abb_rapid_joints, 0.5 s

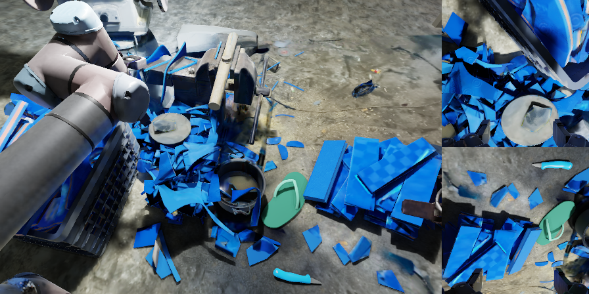R joints 46 -127 112 -93 -70 -41, 368 -353 407, 46 2 -89, -2 100 1, 88. L joints 80 -91 94 -102 -93 31, 532 338 323, 14 -8 -99, 64 77 3, 78. Camera 127 4 857, 54 12 -83, 23 -97 1
T_ROB_R: MoveAbsJ [45.6,-127.5,111.5,-93.4,-70.5,-41.3], vmax, fine, tool0;
T_ROB_R: g_MoveTo 87.6;
T_ROB_L: MoveAbsJ [80.5,-91.5,94.5,-101.6,-92.6,30.6], vmax, fine, tool0;
T_ROB_L: g_MoveTo 77.7;

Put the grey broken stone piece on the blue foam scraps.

T_ROB_L: MoveAbsJ [79.1,-70.9,79.8,-95.7,-87.9,49.1], vmax, fine, tool0;
T_ROB_L: g_MoveTo 77.6;
